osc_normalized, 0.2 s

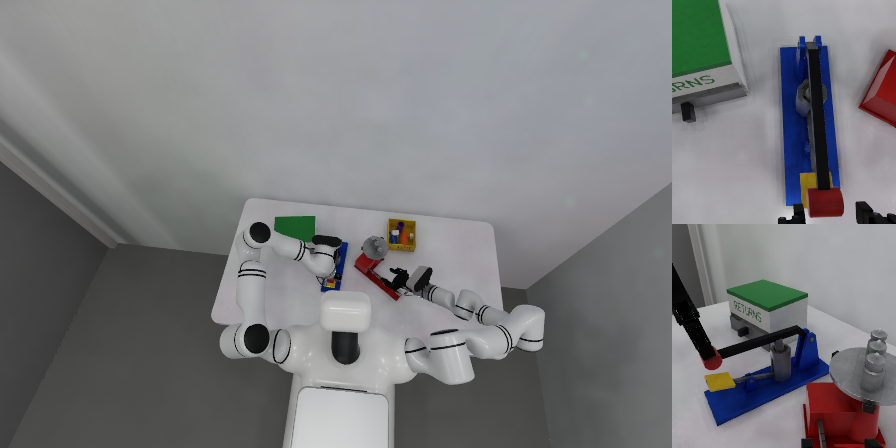R 348 -157 124, 52 63 -57, 77 -63 0, 46. L 321 68 135, 20 -3 -98, -13 -99 1, 47. Camera -170 18 1379, 51 3 -86, 6 -100 0

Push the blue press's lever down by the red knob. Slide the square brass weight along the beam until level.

[0.000, 0.009, 0.005, 0.005, -0.003, 0.002, -0.45, -0.009, 0.002, 0.041, 0.000, 0.000, 0.000, -0.51]
